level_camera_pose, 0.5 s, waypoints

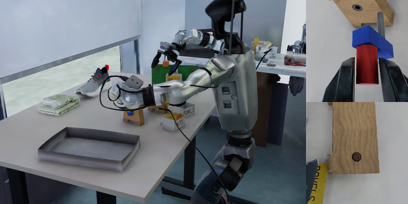R 35 364 1465, -52 75 -41, -77 -20 60, 86. L -101 425 1179, 3 58 82, 82 45 -35, 17. Camera 549, 0 33 94, 100 0 0
R509591616448575459423480560086 L475606545503558582582545465017

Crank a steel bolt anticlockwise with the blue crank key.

R509602618458576451420494560087 L475606545503558582582545465000
